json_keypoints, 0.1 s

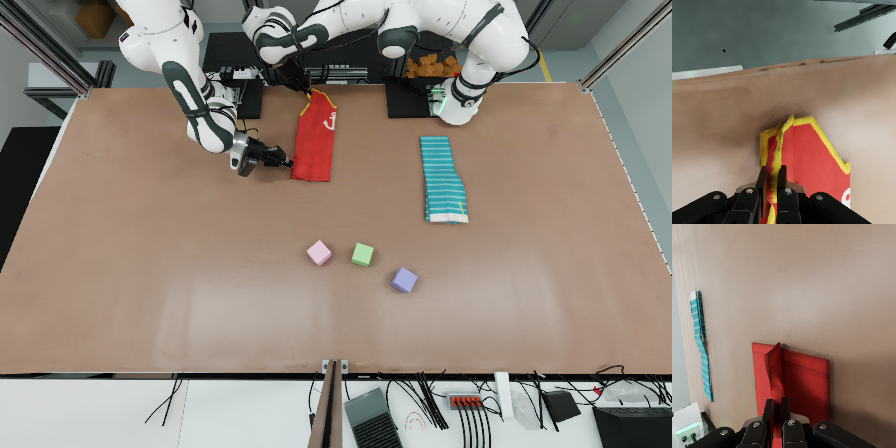R 266 -168 59, 5 82 -57, -5 -57 -82, 10. L -107 -111 44, 5 49 -87, 14 86 49, 12. Camera 824 29 937, -33 -2 -94, 0 100 -2
{"right": {"points": [259.2, -266.3, 128.0, 266.5, -159.7, 71.4, 264.9, -176.8, 47.0]}, "left": {"points": [-112.7, -170.0, 148.6, -105.0, -97.2, 52.1, -109.4, -124.5, 36.4]}}

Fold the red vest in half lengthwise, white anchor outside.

{"right": {"points": [256.4, -268.0, 129.8, 263.4, -164.1, 69.4, 262.4, -175.6, 52.9]}, "left": {"points": [-112.6, -169.6, 150.3, -107.8, -101.1, 51.3, -110.5, -118.4, 41.3]}}
